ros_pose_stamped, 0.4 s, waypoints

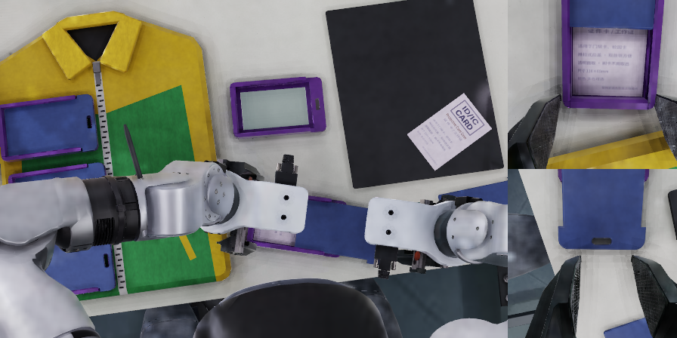R 141 -155 21, 12 37 -92, 96 -28 1, 36. L 185 1 19, -9 -34 -94, -97 26 0, 66. Camera 93 17 987, 15 -2 -99, -14 -99 0
right_pose: {position: {x: 0.1409, y: -0.1547, z: 0.0215}, orientation: {x: -0.784, y: -0.588, z: -0.161, w: 0.115}}
right_gripper: {position: 0.0362}
left_pose: {position: {x: 0.1854, y: 0.0010, z: 0.0188}, orientation: {x: 0.600, y: -0.780, z: 0.108, w: 0.139}}
left_gripper: {position: 0.0662}

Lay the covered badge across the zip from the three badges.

right_pose: {position: {x: 0.1445, y: -0.1373, z: 0.0165}, orientation: {x: -0.787, y: -0.585, z: -0.159, w: 0.114}}
right_gripper: {position: 0.0358}
left_pose: {position: {x: 0.1844, y: 0.0029, z: 0.0169}, orientation: {x: 0.601, y: -0.780, z: 0.102, w: 0.139}}
left_gripper: {position: 0.0516}
